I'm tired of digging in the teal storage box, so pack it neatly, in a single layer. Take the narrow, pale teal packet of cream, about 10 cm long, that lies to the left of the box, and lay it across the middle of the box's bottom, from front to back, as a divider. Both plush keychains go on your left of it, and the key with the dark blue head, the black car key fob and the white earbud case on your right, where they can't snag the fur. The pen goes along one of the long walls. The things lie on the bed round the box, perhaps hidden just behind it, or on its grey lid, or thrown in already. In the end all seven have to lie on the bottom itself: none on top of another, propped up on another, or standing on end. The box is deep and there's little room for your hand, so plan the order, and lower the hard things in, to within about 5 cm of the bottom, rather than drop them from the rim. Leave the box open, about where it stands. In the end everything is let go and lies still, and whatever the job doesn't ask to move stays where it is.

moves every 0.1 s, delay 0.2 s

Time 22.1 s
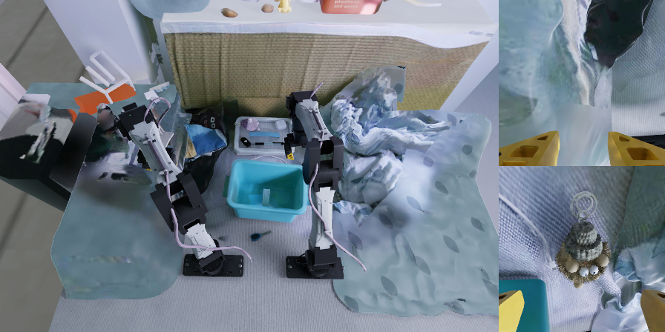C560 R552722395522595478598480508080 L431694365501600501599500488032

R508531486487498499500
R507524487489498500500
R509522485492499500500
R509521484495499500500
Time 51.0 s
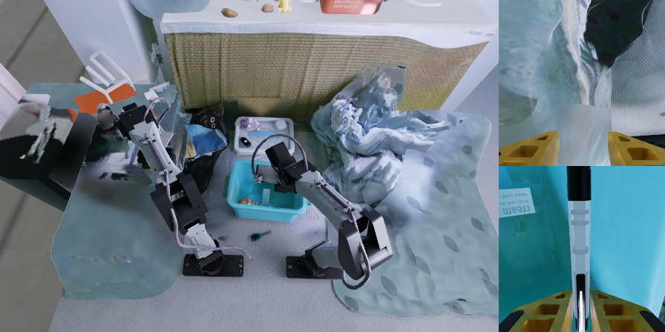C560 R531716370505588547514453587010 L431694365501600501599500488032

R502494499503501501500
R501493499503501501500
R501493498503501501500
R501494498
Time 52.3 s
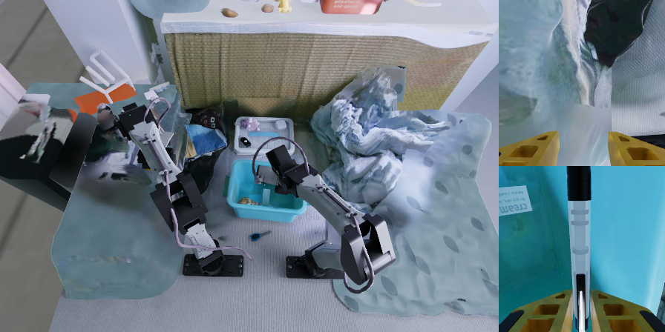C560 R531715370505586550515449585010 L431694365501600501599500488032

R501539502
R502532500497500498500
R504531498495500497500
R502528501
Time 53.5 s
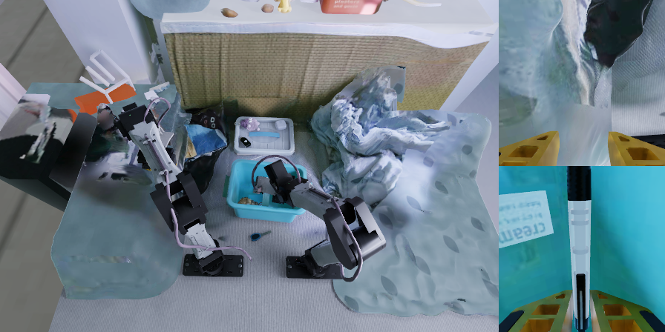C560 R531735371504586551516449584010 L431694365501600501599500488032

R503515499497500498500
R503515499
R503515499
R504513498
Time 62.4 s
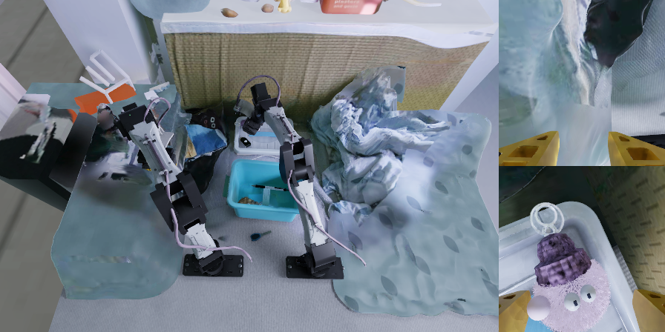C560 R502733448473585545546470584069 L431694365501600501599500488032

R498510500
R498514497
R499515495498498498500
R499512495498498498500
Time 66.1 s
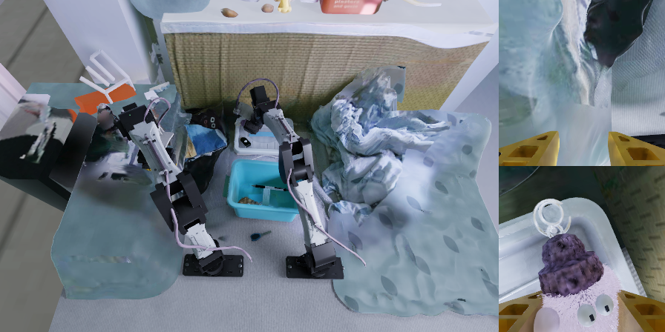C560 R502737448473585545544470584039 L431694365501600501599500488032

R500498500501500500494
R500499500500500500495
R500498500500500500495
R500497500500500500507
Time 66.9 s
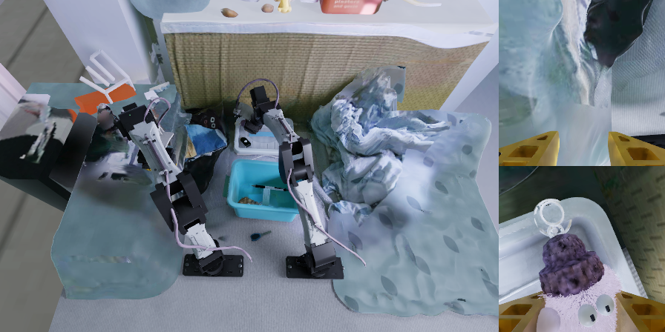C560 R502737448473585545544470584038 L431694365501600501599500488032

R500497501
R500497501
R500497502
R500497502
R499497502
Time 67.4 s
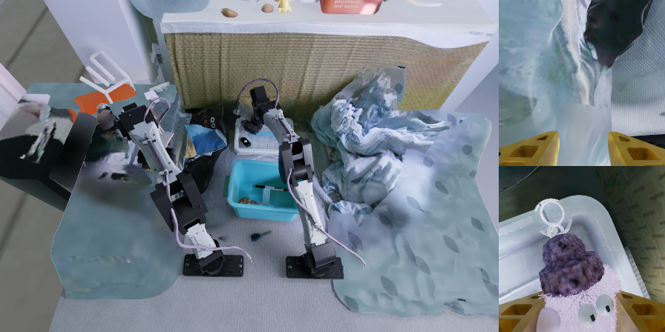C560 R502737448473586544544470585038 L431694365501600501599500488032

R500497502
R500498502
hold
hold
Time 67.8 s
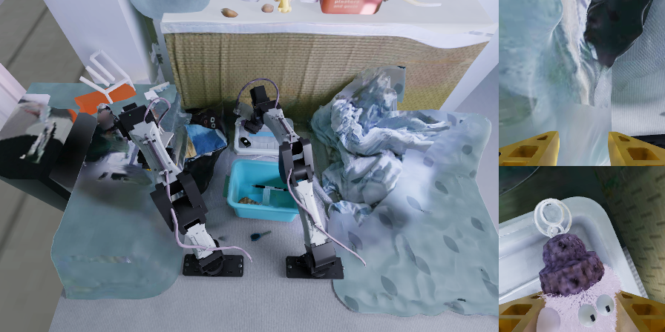C560 R502737448473586544544470585038 L431694365501600501599500488032

hold
R499497501
R499494502
R499490502
R499491501
R501492497
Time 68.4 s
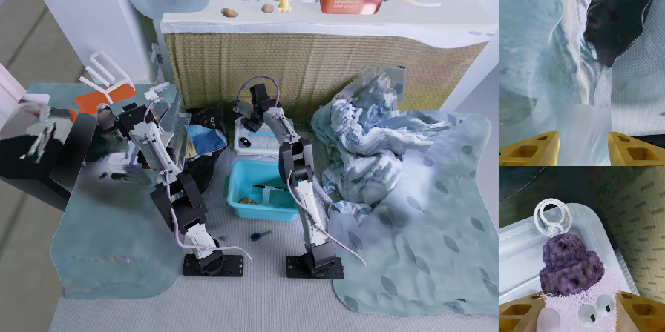C560 R502731449473584546544468584038 L431694365501600501599500488032

R502493493
R503488486
R504475482
R504467471
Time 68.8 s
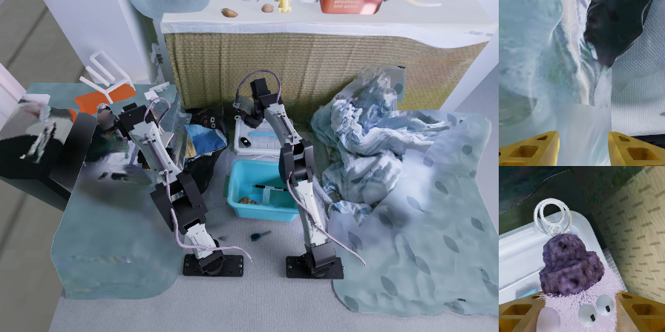C560 R502728447473585545544470584038 L431694365501600501599500488032

R503462464
R501463461
R499470459
R500478457
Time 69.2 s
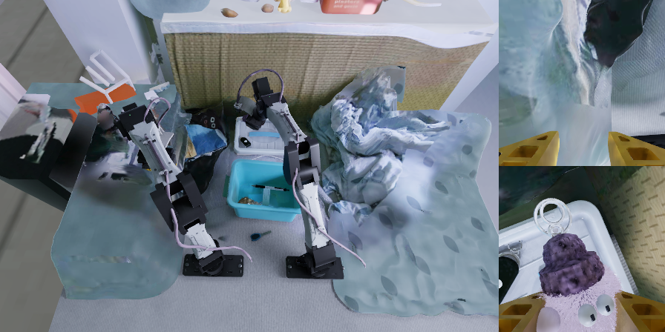C560 R504717438473585545543469585038 L431694365501600501599500488032

R501482458
R502481458
R503479458
R503479459
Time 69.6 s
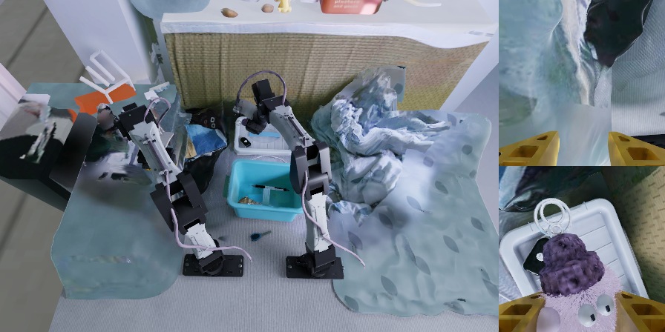C560 R504710425473585544542469585038 L431694365501600501599500488032

R503480458500503501500
R503482457499503501500
R503484457498503501500
R503486456498503501500
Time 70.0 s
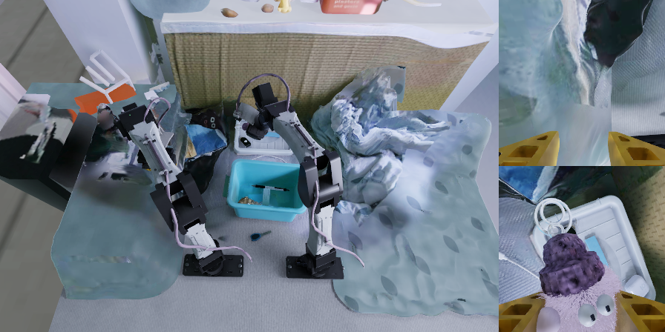C560 R504702415473584546542468585038 L431694365501600501599500488032

R504488454497503500500
R504490454497503500500
R504491455497503500500
R505492454497503500500
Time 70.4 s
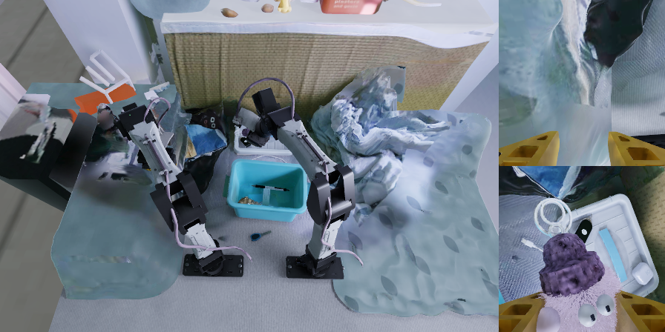C560 R505693400472584546542467585038 L431694365501600501599500488032

R505494455497503500500
R505506455496503502500
R504519456495503504500
R503528459494504504500
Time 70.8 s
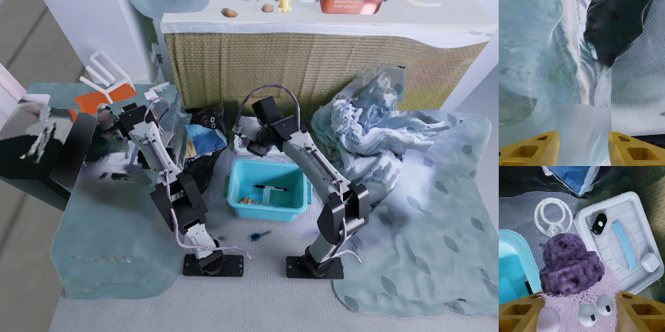C560 R505688388471584546542468585038 L431694365501600501599500488032

R501536468494504506500
R500542474493504507500
R501546476492503507500
R500537480492502505500
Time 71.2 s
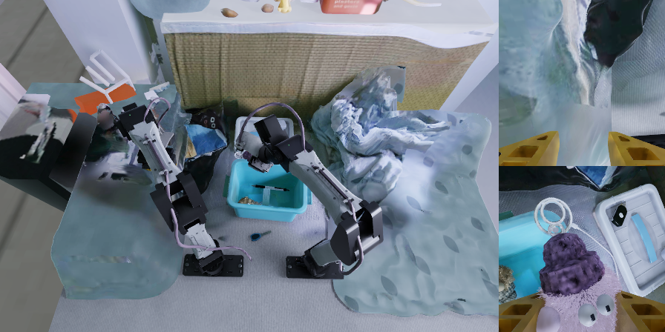C560 R506694377468583546545471585038 L431694365501600501599500488032

R499532481493501505500
R498527484495501506500
R499528483494501505500
R499526484494501504500
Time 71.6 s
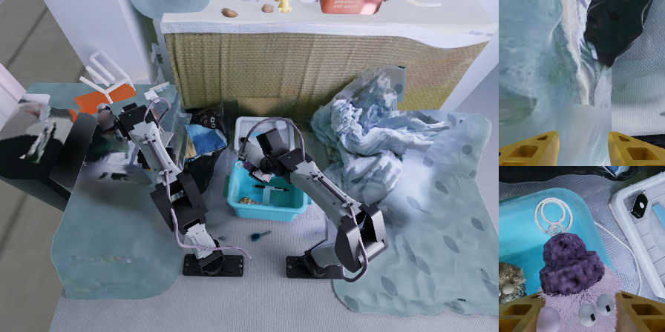C560 R506704373464582543547476585038 L431694365501600501599500488032

R499523486494501504500
R499520486495501504500
R500519487495501504500
R500518487495501503500
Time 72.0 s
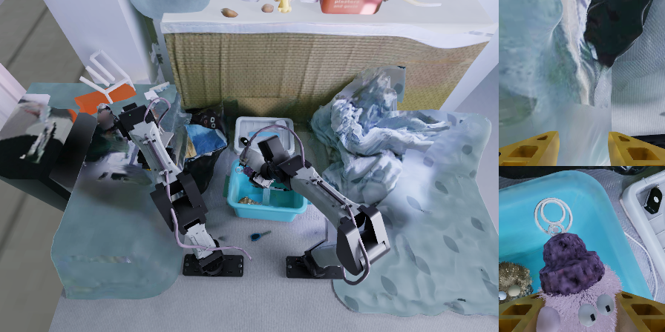C560 R506709371462582542548479585038 L431694365501600501599500488032

R500519487495501503500
R500518488496501503500
R501516488496500502500
R501513489496500502500
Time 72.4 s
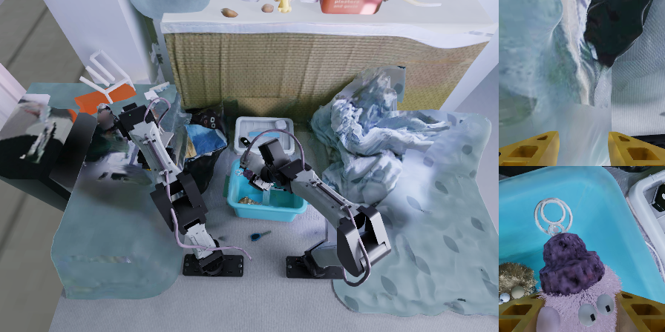C560 R506712370460582541549481585038 L431694365501600501599500488032

R500511490496500501500
R501510491497500501500
R501510491497501501500
R501510491497501501500
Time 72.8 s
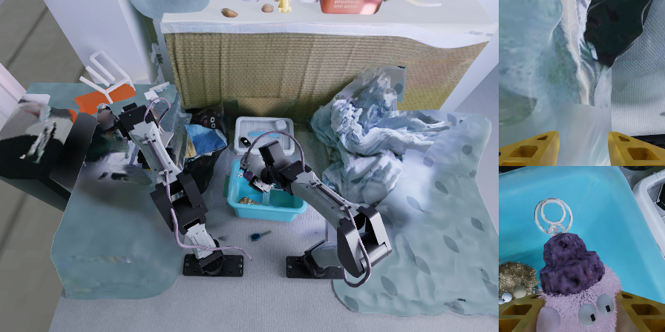C560 R506712369460582541549482585038 L431694365501600501599500488032

R500508493497500501500
R500505496
R500502498
hold
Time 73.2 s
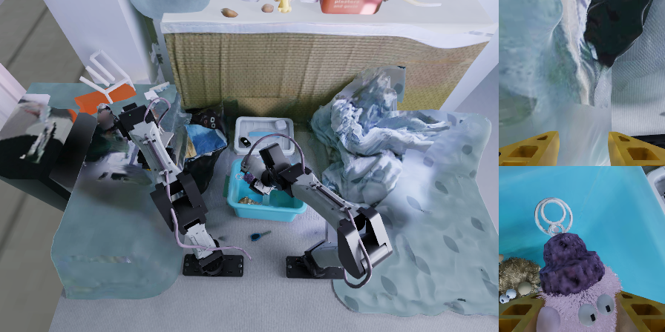C560 R506714367459583539549484586038 L431694365501600501599500488032

hold
hold
R498508501
R496516501499500499500
R495527499497499499500
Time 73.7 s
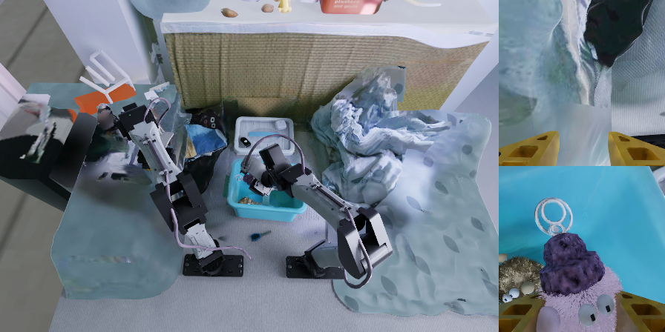C560 R505715367458582539549484586038 L431694365501600501599500488032

R495534498496499498500
R496537497495499497500
R498526497496499497500
R499521498497500497500
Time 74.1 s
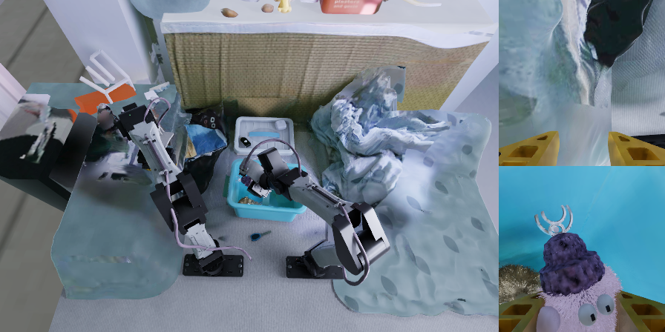C560 R504722368457582539549485586038 L431694365501600501599500488032

R499519499
R500521498498500498500
R502521498497500497500
R502519499497500497500
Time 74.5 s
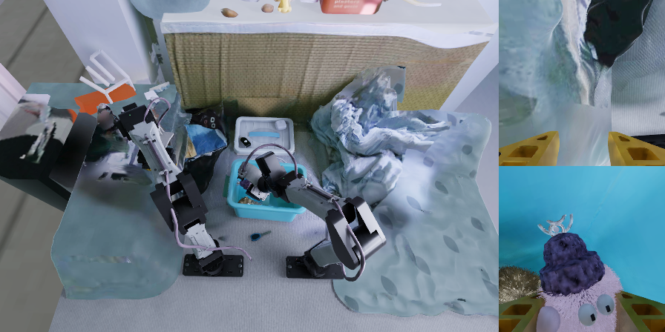C560 R503727367457582538548485586038 L431694365501600501599500488032

R501518499498500497500
R502517499498500498500
R502517498498500497500
R502515499498500497500
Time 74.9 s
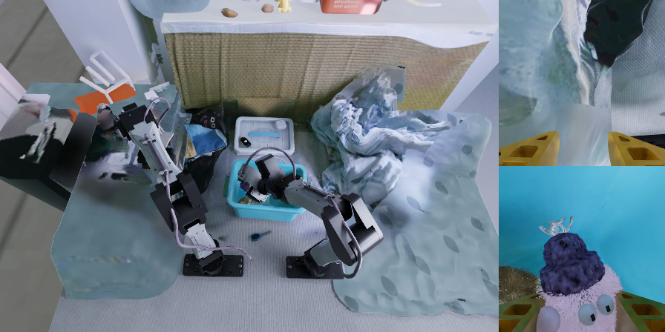C560 R503730367457582538548485586038 L431694365501600501599500488032

R502512499498500497500
R502510499498500497500
R502509499498500498500
R502509499498500498500
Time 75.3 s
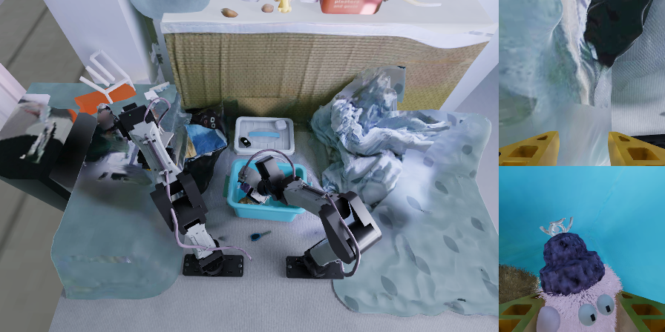C560 R503732367457582538548486586038 L431694365501600501599500488032

R502509499498500498500
R501506500
R501503500
hold
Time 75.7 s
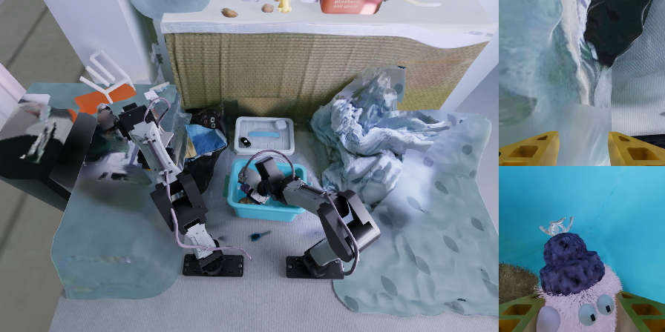C560 R503733367458583536548487587038 L431694365501600501599500488032

hold
hold
R500500501500500499514
R500500501500500499513
R500499501500500499507
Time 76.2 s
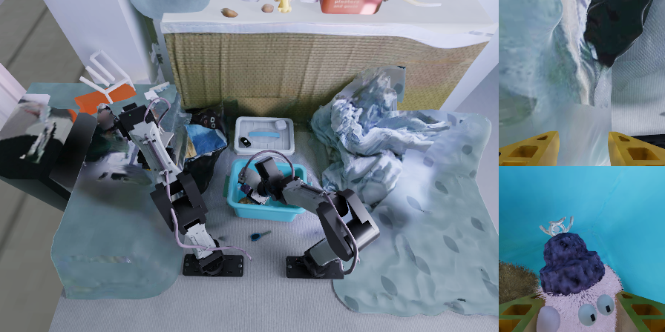C560 R503734367458583536548487587041 L431694365501600501599500488032

hold
R500498501
R499498501
R498490503
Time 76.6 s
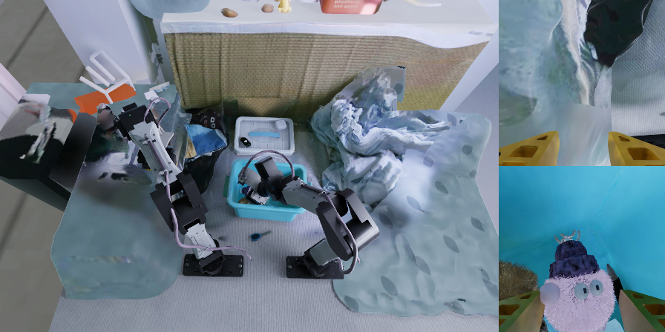C560 R503734367459584536548487587050 L431694365501600501599500488032

R497481504
R495464505
R494450506504500503500
R494434507506500504500
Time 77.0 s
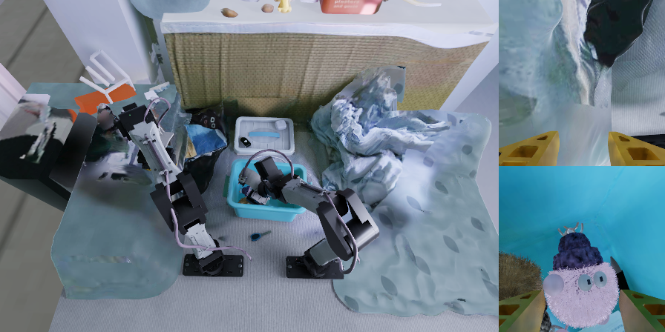C560 R504733365462587531548489587050 L431694365501600501599500488032

R495425508507500505500
R495431518505503504500
R495439528502506503500
R496457539498511501500
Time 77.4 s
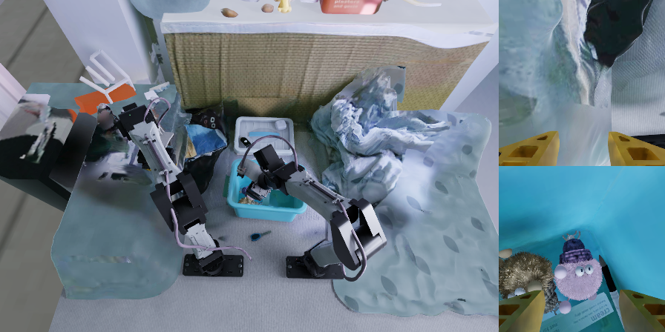C560 R504717366462587532547489587050 L431694365501600501599500488032

R498475545494516500500
R502487538494515500500
R503489539493516500500
R502488542493517499500
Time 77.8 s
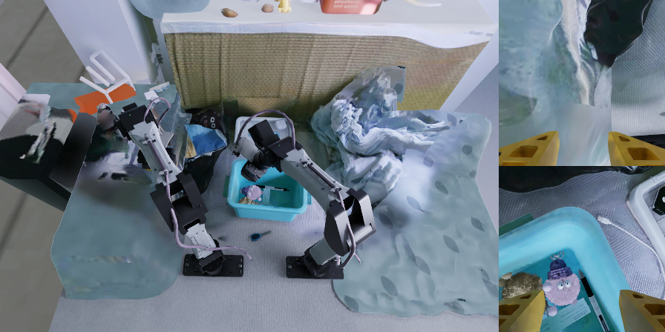C560 R501704377466589531555492583050 L431694365501600501599500488032

R500489542495516500500
R502497542495515500495
R503502542495515500495
R503504541496513500500
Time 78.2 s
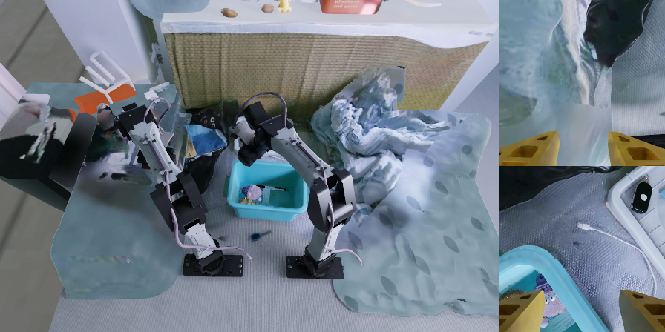C560 R500702389473593527566497575048 L431694365501600501599500488032

R503512538496511500500
R503516538498510500500
R503519538498509500500
R504523537497508500500
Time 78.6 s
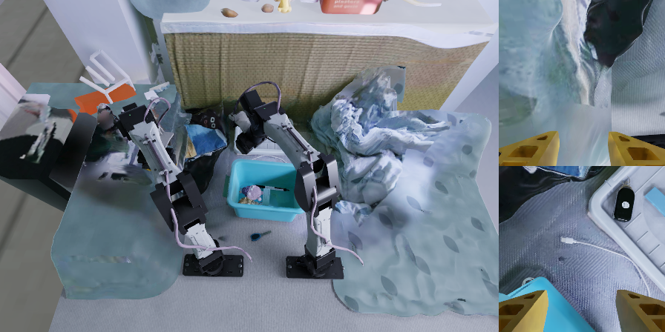C560 R499707401477594524573500569046 L431694365501600501599500488032

R504524537498508500500
R504523534498507500500
R504515525499506500500
R505511521499506500500
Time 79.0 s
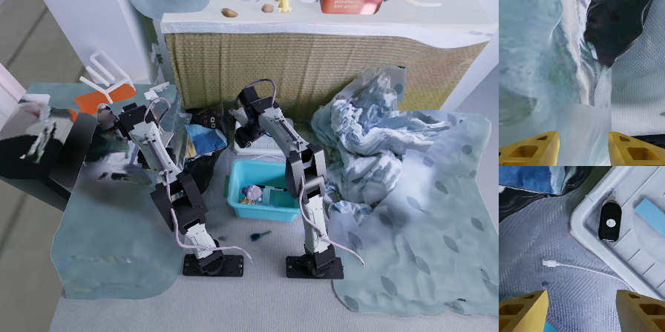C560 R498716412479595522576502565046 L431694365501600501599500488032

R505508520500506501500
R505508521500505501500
R506510518499505500500
R506509516499505500500
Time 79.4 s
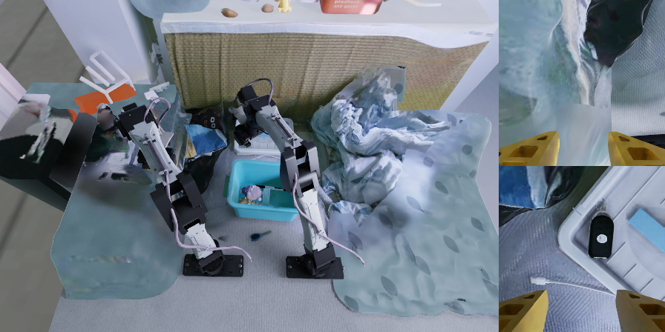C560 R497720417480595522578502562046 L431694365501600501599500488032

R505507514499504500500
R506505513500504501500
R506505513500504501500
R506506513500504501500
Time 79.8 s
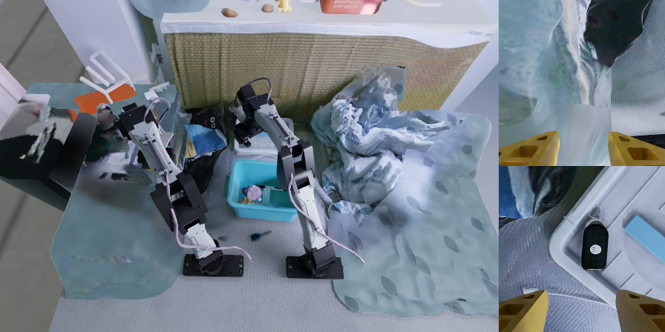C560 R497723419481596520579503561046 L431694365501600501599500488032

R506506512500504500500
R506505509500504500500
R506502507500504500500
R506500506500503501500
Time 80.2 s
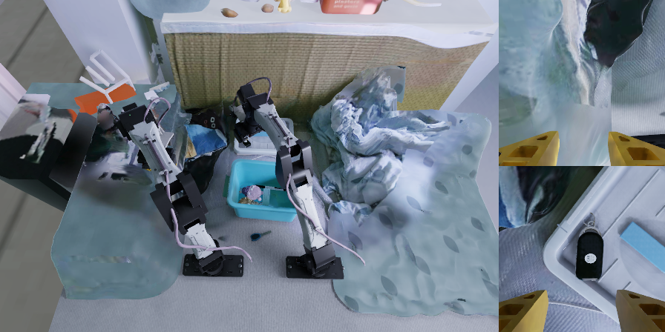C560 R496725422481596520580503560046 L431694365501600501599500488032

R506500506
R506501505
R507501505
R506501504
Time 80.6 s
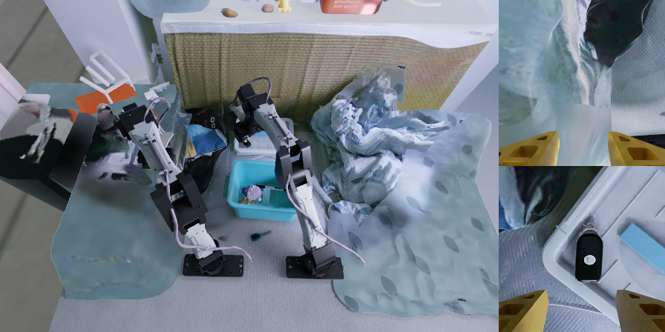C560 R497724422481596521580503560046 L431694365501600501599500488032

R503501503
hold
hold
hold
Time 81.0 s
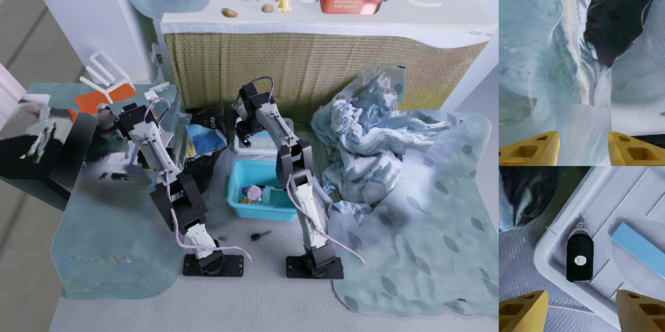C560 R498725424481596521581503558046 L431694365501600501599500488032

hold
R499505500
R499511501498500500500
R497521502496501500500
R496528503495501500500
R497522501496501500500
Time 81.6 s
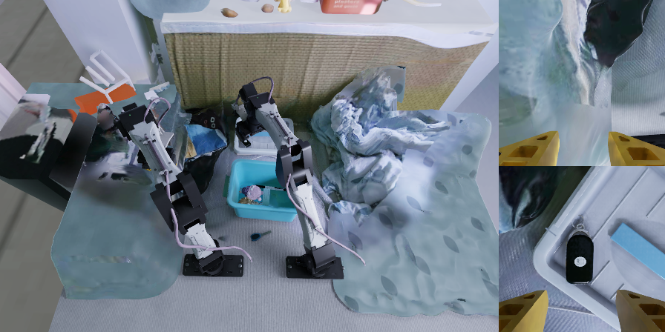C560 R498726424482596521582503558046 L431694365501600501599499488032

R495517501
R493511504
R493511505
R493514504
